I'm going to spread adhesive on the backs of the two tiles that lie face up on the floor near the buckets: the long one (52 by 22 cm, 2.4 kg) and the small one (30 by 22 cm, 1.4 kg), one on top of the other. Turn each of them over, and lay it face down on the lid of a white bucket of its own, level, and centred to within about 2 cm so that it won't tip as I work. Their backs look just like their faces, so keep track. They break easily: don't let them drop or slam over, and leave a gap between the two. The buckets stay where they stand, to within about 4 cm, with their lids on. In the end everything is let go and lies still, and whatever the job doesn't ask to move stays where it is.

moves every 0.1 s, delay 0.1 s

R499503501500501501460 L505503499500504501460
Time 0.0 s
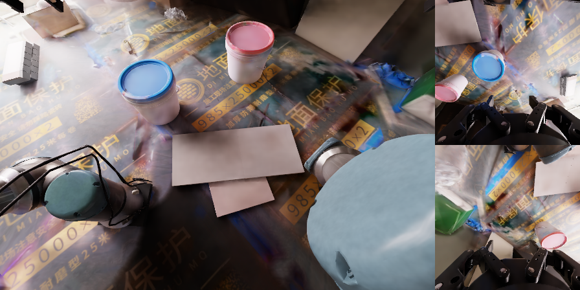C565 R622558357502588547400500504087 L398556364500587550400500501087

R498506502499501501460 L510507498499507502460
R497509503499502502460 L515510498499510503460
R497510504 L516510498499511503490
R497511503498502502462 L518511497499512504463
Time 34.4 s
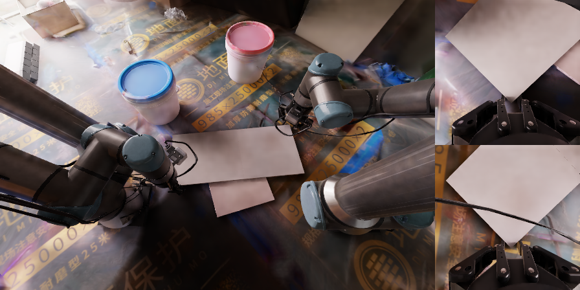C565 R571663346501600500423501564034 L454663284496600498577502437034

L499504502
L499504502
L499504502
L498504502
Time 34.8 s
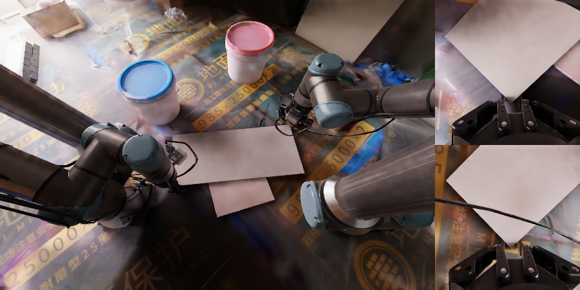C565 R571663346501600500423501564034 L454663284495600498577502437034

L499504502
L498504502
L499504502
L500504502
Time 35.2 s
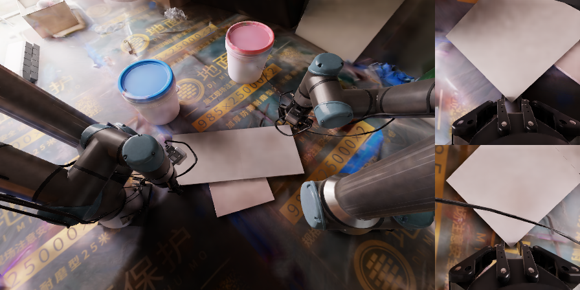C565 R571663346501600500423501564034 L454663284495600498577502437034

L499504502
L499504502
L499504502
L499504502
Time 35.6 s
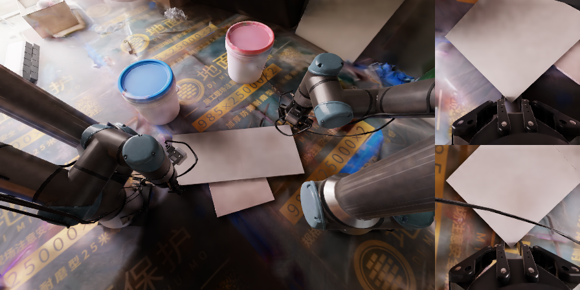C565 R571663346501600500423501564034 L454663284496600498577502437034

L499504502
L499504502
L499504502
L498504502
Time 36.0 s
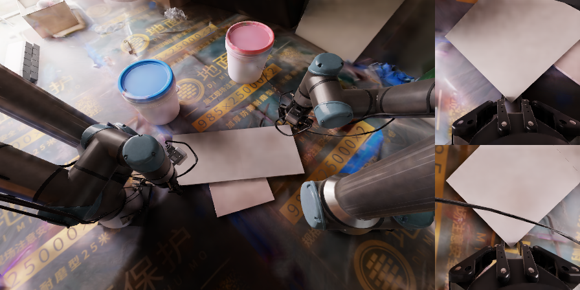C565 R571663346501600500423501564034 L454663284495600498577502437034

L499504502
L498504502
L499504502
L500504502
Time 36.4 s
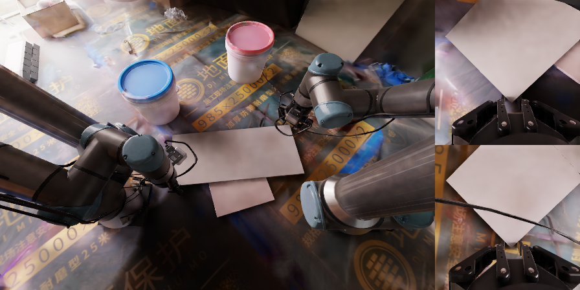C565 R571663346501600500423501564034 L454663284495600498577502437034

L499504502
L499504502
L499504502
L499504502
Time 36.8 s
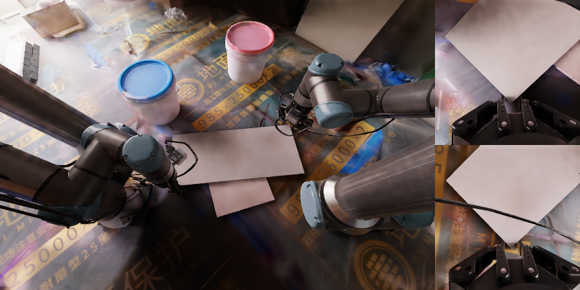C565 R571663346501600500423501564034 L454663284495600498577502437034

L499504502
L499504502
L499504502
L499504502
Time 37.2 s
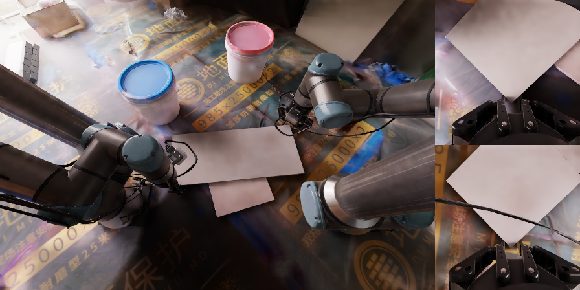C565 R571663346501600500423501564034 L454663284495600498577502437034

L500504502
L499504502
L498504502
L499504502
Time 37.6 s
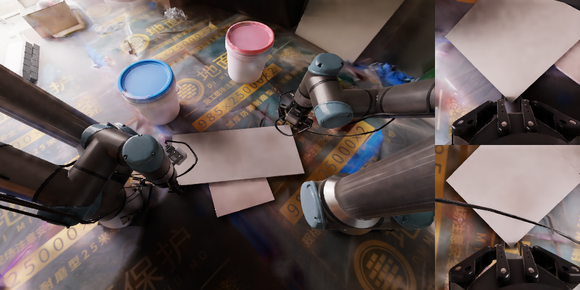C565 R571663346501600500423501564034 L454663284495600498577502437034

L499504502
L499504502
L499504502
L499504502
L500504501
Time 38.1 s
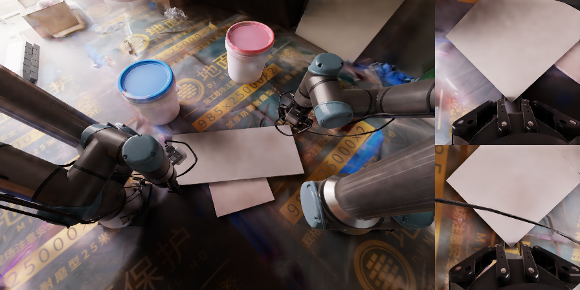C565 R571663346501600500423501564034 L454663284495600498577502437034

L499504502
L498504502
L499504502
L499504502
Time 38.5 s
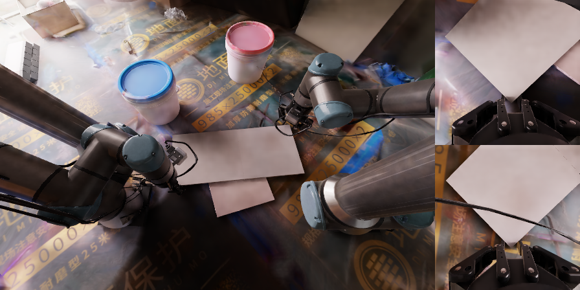C565 R571663346501600500423501564034 L454663284495600498577502437034

L499504502
L500504502
L499504502
L499504502
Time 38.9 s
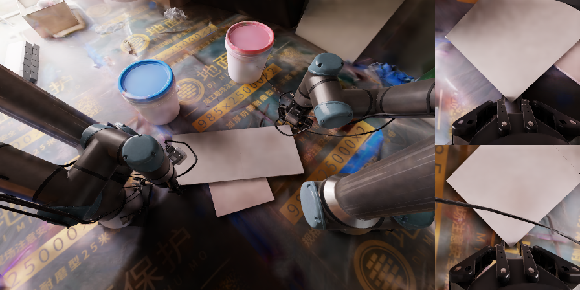C565 R571663346501600500423501564034 L454663284495600498577502437034

L499504502
L499504502
L500504501
L499504502
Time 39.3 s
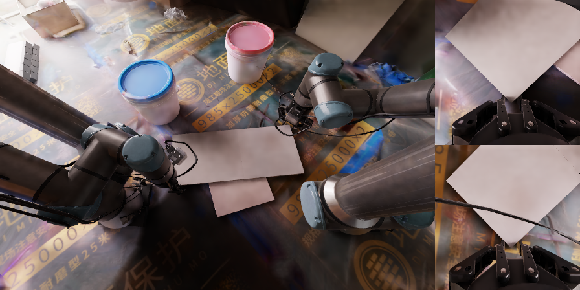C565 R571663346501600500423501564034 L454663284495600498577502437034

L499504502
L499504502
L499504502
L498504502
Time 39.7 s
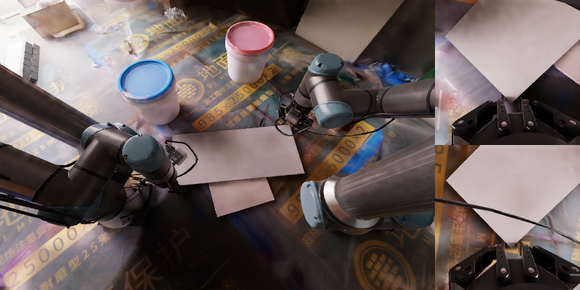C565 R571663346501600500423501564034 L454663284495600498577502437034

L499504502
L499504502
L499504502
L499504502
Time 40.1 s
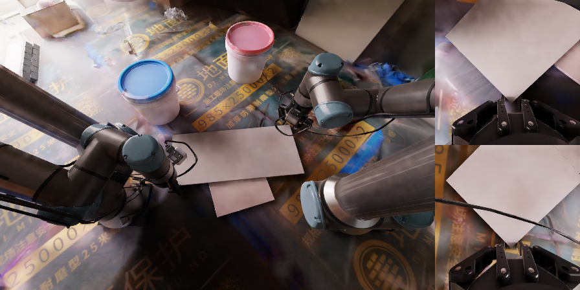C565 R571663346501600500423501564034 L454663284495600498577502437034

L499504502
L498504502
L499504502
L498504502
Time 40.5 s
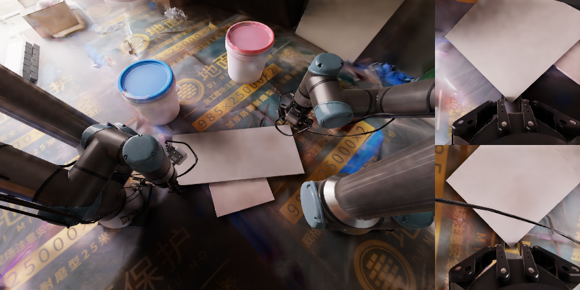C565 R571663346501600500423501564034 L454663284495600498577502437034

L498504502
L499504502
L499504502
L499504502
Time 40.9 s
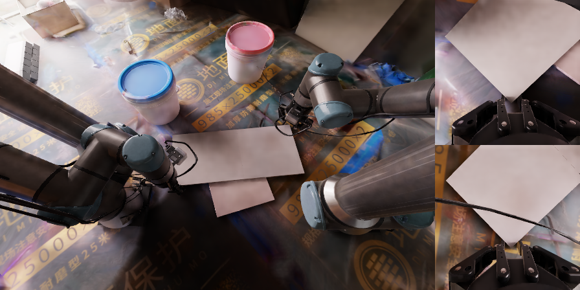C565 R571663346501600500423501564034 L454663284495600498577502437034

L499504502
L499504502
L499504502
L499504502
L499504502
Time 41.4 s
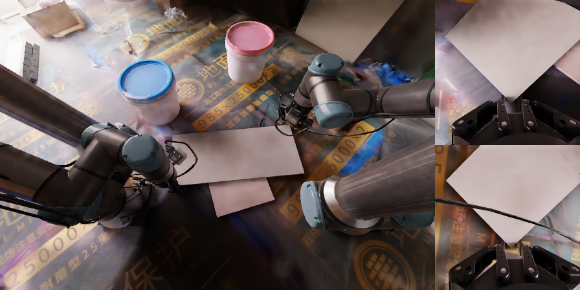C565 R571663346501600500423501564034 L454663284495600498577502437034

L500504502
L499504502
L499504502
L500504501
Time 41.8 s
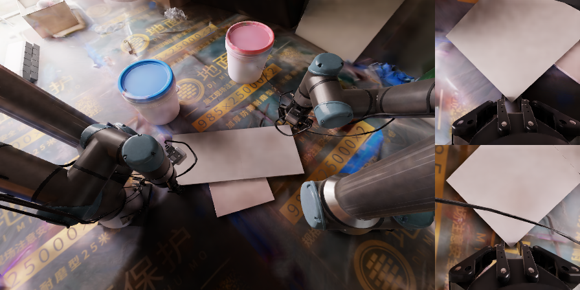C565 R571663346501600500423501564034 L454663284495600498577502437034

L499504502
L499504502
L500504501
L499504502
